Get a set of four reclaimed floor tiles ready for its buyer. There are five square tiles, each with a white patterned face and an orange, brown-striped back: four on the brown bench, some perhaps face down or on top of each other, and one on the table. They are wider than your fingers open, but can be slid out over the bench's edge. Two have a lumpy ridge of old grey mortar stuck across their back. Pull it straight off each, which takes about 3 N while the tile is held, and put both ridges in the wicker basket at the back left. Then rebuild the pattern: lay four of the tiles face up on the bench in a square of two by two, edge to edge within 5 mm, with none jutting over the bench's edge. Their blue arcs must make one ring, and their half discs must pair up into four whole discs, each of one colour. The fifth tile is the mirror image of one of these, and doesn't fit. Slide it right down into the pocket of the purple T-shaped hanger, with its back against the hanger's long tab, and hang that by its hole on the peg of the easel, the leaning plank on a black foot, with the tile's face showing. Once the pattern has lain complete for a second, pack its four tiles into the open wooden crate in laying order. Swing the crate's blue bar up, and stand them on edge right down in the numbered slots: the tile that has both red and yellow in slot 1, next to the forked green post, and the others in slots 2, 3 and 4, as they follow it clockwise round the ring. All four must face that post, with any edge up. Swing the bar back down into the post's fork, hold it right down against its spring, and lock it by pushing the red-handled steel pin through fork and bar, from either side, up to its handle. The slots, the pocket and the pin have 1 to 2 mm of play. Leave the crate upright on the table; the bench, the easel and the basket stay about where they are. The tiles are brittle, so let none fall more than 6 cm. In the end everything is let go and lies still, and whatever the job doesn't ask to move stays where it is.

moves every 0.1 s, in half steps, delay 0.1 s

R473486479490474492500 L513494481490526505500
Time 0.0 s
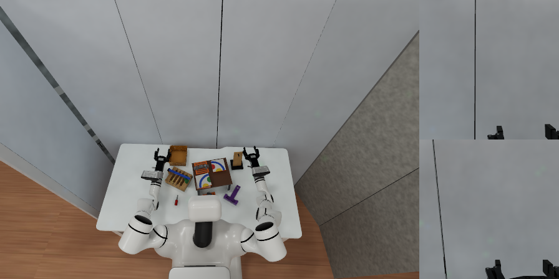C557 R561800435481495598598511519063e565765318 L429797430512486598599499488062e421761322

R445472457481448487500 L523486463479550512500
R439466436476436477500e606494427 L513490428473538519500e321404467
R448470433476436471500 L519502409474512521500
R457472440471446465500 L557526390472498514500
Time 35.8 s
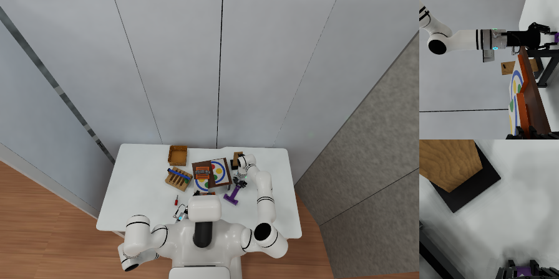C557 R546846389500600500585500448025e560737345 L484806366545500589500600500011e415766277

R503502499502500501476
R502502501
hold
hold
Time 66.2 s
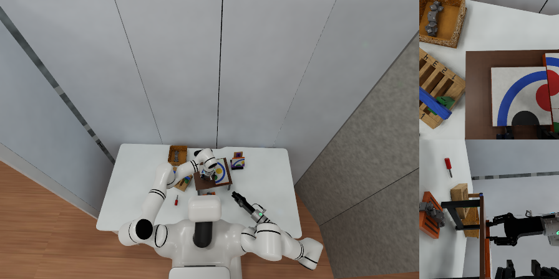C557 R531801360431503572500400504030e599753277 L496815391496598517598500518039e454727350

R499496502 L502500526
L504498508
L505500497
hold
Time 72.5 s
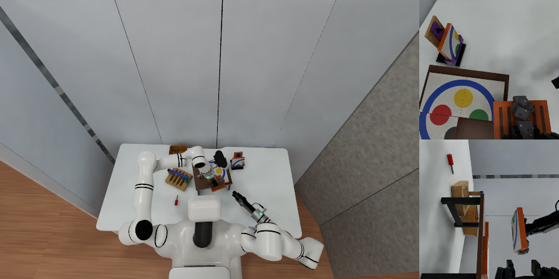C557 R531800361430502572499400502030e599752278 L509795373525596507533499406020e437705356

L505498497
L505498497
L505498497
L505498497
hold
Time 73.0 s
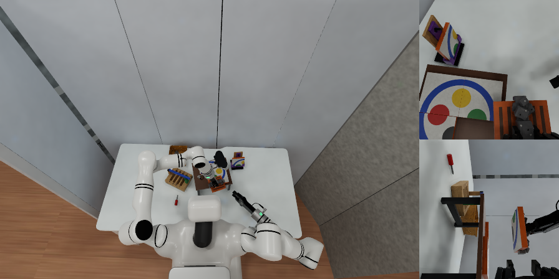C557 R531800361430502572499400502030e599752278 L509795372526596507533498406020e437705356

hold
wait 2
L508504507499460502490
L518508514499420502490
R489496501 L525508514501414503490
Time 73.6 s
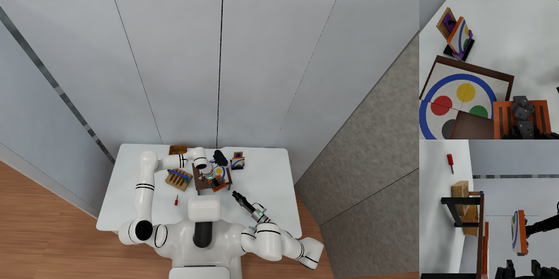C557 R531800361430502572499400502030e599752278 L510795374523597511553497416020e441704355

R481490500 L527508513501414503490
R487492500e507494511 L523508514501412504490
Re508494515 L523510512500412506490
L515506505501452504490
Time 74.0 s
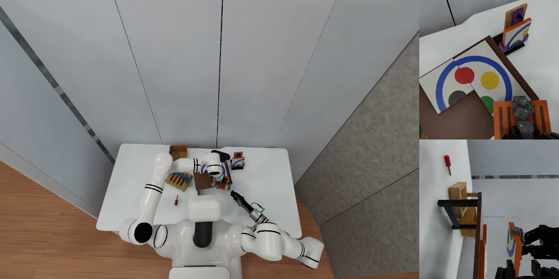C557 R529799361431502572499400502030e600752278 L515796377510597522595498468020e454703353

L506504496499490502490
hold
L495500503
L497500503
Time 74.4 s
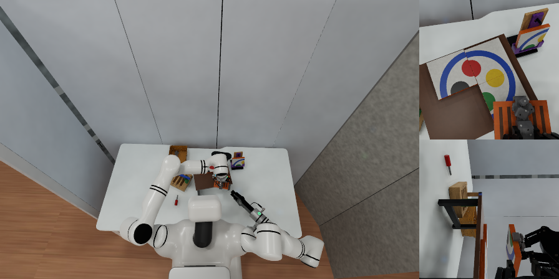C557 R529799361431502572499400502030e600752279 L516797377506597523598499481020e461704351

L497500503
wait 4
R487500513
R477498524
R474496527
R480496523
R484498518
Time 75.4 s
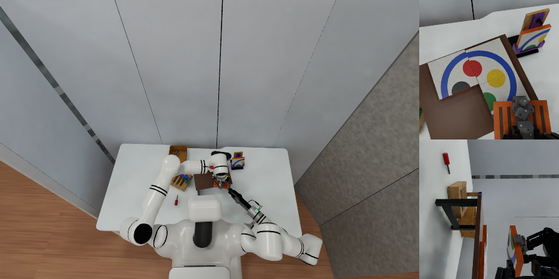C557 R525799365430502572499400502030e599753281 L516797377506597523598499481020e461704351

R486498517
R492500510
R492500510
R490500511
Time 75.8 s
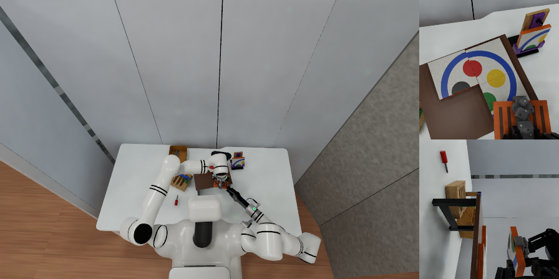C557 R523799367430502572499400502030e599754283 L516797377506597523598499481020e461704351

R489500513e500500513
R489500513e500500513
R492500506498500499470
R497500503498500499470
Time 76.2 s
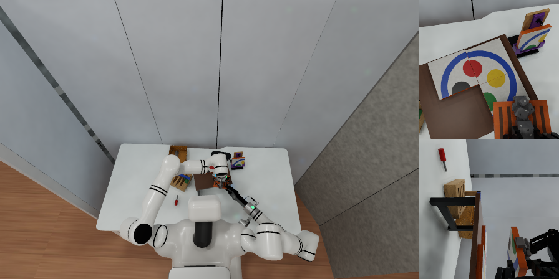C557 R521799369430502572499400502024e598754284 L516797377506597523598499481020e461704351

R500500500500500500482
R502500501500500500490
R502500501500500500490
R501500503500500500490
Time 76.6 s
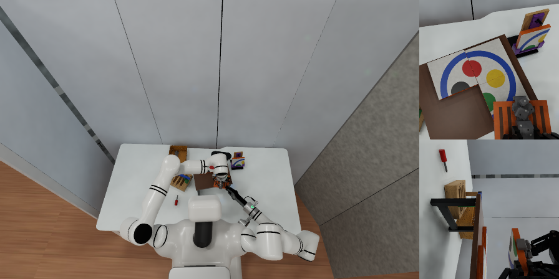C557 R521799369430503571498400502011e599754285 L516797377506597523598498481020e461704351

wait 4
L498494499
L498488499
L499480502
R502504501 L499476502
R502504501 L502458501
L504444499
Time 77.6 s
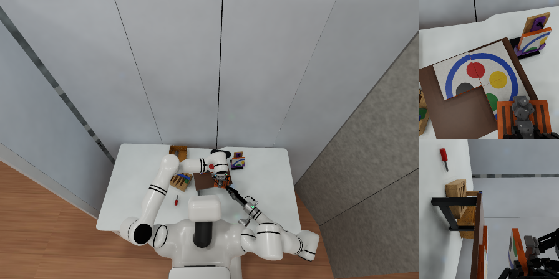C557 R521799369430503572498400503011e599754285 L515793377505597523598499482020e460702351

R499496497 L506460500
L506486500
L506498496
L507498498
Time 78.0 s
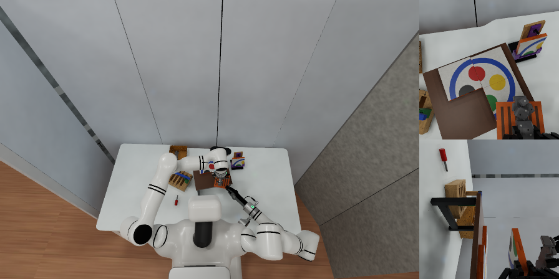C557 R521799369430503572498400502011e599754285 L515787378505597523598499481020e460698351

L507500498
L507500498
L505500497
L503500497
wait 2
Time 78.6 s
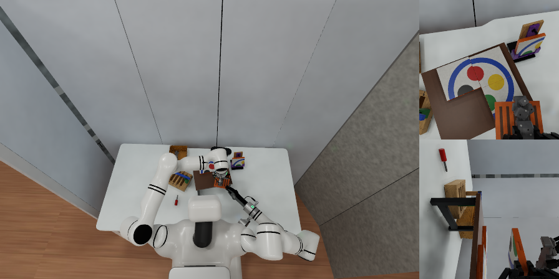C557 R521799369430503572498400502011e599754285 L516787377505597523598499481020e459698351

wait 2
L455500529509500499490
L409500559518500497490
L376502584521494499490
L379504582522494497490
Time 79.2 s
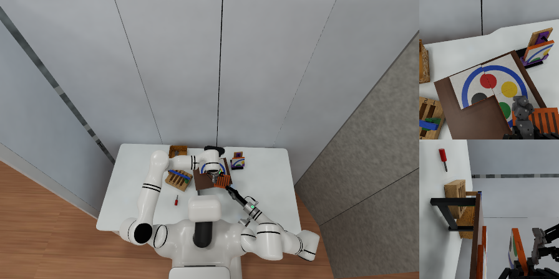C557 R521799369430503572498400502011e599754285 L506787384507595530598499480020e449697353

R494496500470502534490 L384516584522496497490
R490490499440502569490 L387526587520496498490
R487486502430502580490 L394540587518494497490
R488484505432502581490 L400548587516496497490
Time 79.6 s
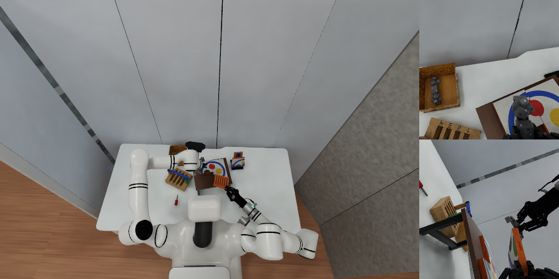C557 R520798369430501572530410531011e599754287 L484791401509589545598500481020e429699354

R489488503432502579490 L406558587513496498490
R489492503432504579490 L410562590515496499490
R491494503432504581490 L415570586513496498490
R492496504432506581490 L421574582511498497490
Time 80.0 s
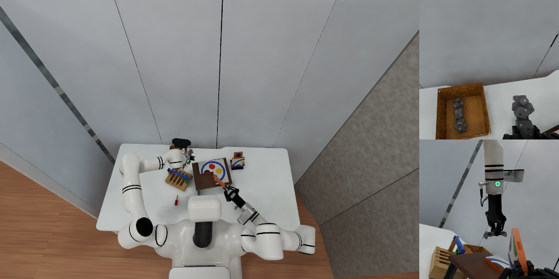C557 R518796369433498574570467563011e599754290 L467801420510583555598500483020e417708352

R494502506430506578490 L421574582511498497490
R494506506430506580490 L424576578511498497490
R474526515435498576490 L447582554509496499490e515586486
R453542522440490573490e457534541 L472588529e528588484
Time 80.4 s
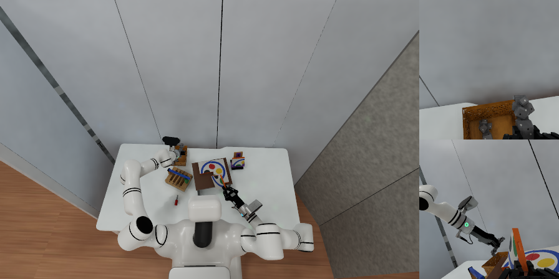C557 R517798370437499577569544557011e597755293 L451814438510577563599501484020e416721350

R450544517437486572490e459530541 L496596501
R456536507432486574490 L501594492
R466532500428488573490 L509574490
R471528499428490571490 L508556490
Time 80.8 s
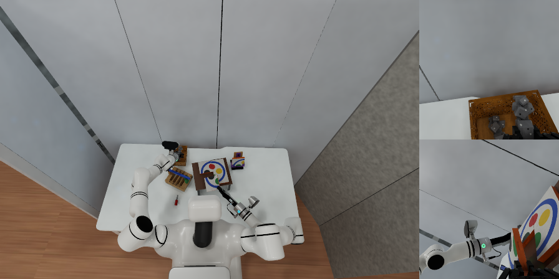C557 R510806372431500572524594523011e590760300 L448831441510576564599501484020e423735348

R484514499460494540490 L506530494
R490504499491498508490 L502516492
R496500501e499508479 L499510489498500499514
Re499510472 L499510489498500499510
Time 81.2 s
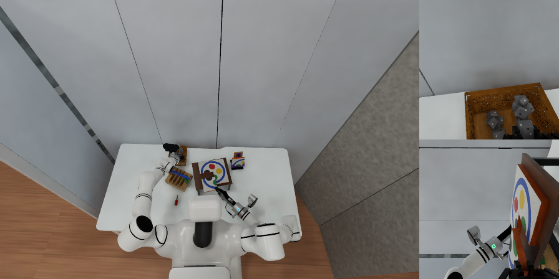C557 R507809372428500570500600500011e588761302 L450835441510576564599500484020e428740346

R501504498 L495508490497500501508
R499504497 L496498501
R501498504 L499466502
Re496510473 L499434502
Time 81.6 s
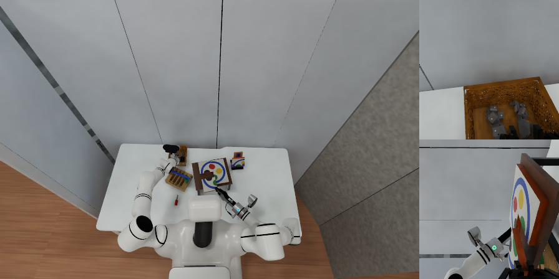C557 R507809371429501570501600499011e588762299 L450836439510577563599499485029e427739346

Re494512467 L490408511504504506500
R501506496 L485408514
L491444510
L493476508e486494498
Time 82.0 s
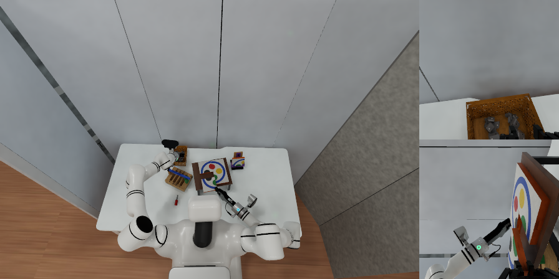C557 R506809371428501570500600499011e588763296 L450821439510577563599500484029e418728349

Le493506496
L499504496
L499504496
L501502496
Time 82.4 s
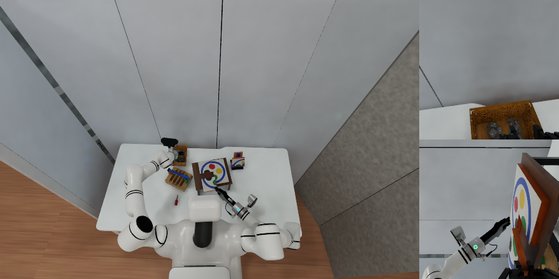C557 R507809371429501570500600500011e588763296 L449820440510577564599500484029e417727349

hold
hold
hold
hold
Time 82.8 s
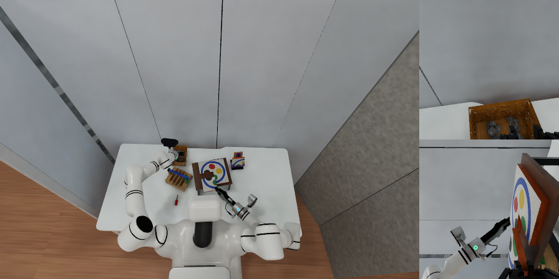C557 R507809371429501570500600499011e587763296 L449820440510577564599500484029e415727348

R496514507 L496482453509526511507
R490530511 L495464406518550523507
R487528508 L472462386525558533500
R489522501 L460462390531554533500
R495520496e481512487 L471474383537554535500
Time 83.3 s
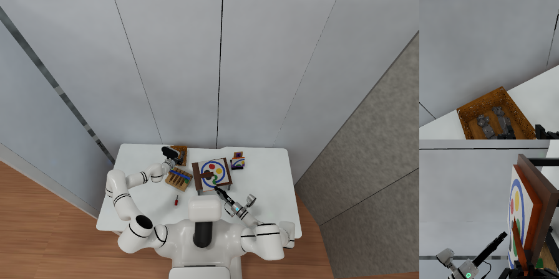C557 R506813373429500570500600500011e583766297 L451813421522569568586520453035e398726337

R496502501e488510484 L472484379544554540500
R499504497500500500516 L489506391547554549500e451574354
R501502498500500500516 L504522404548556558500e483578364
R501502498500500500514 L521542416545556561500
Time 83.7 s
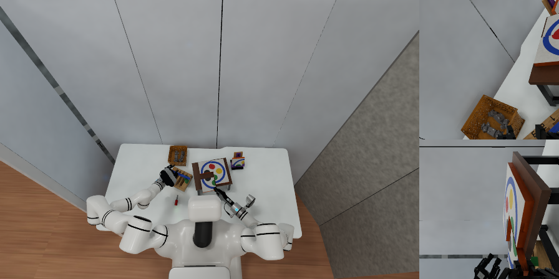C557 R505815373429500570500600500017e581767295 L449809401532553578547563438035e384735313

L521554429544558565500
R516500484 L514538458523532539500
R529500469 L506516483505508510500
R539502464
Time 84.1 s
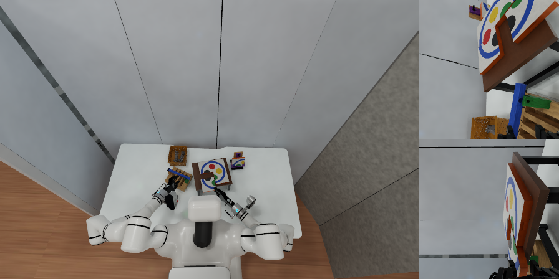C557 R507814371429500570500600500025e582767294 L452816389539547579503585447035e385745298

R541502465
R520504477491484470515e577444483
R501506490484470440515e619396516
R504498499484462425509
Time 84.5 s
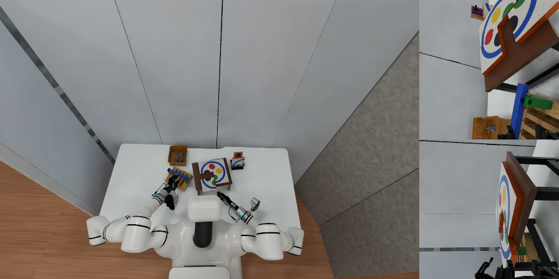C557 R510816366425512565512599496034e591760292 L452816390539547579504585448035e386745297

R505500497480460424500
R500492500481460422500
R495486503483462423500
R488476505484462425500
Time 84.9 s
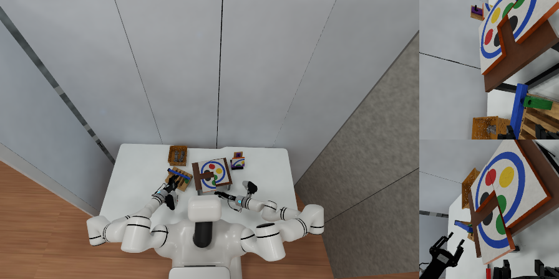C557 R509816364430560539562578491039e603735310 L452816390539547579504585448035e386745297

R485472506484462425500e396374666
R474460510484462421500e346390650
R453452495477464423500e300406629
R443448494477460423500
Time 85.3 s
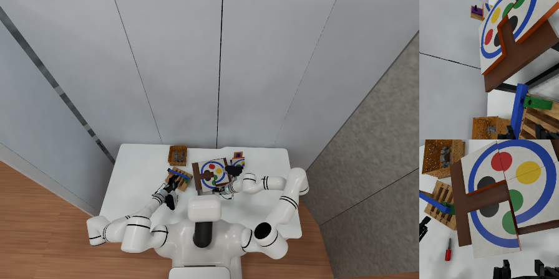C557 R508812365464592515593536501039e584713339 L452816390539547579504585448035e386745297

R436446496479460428500
R452466493488476460500
R476490490495492488500
hold
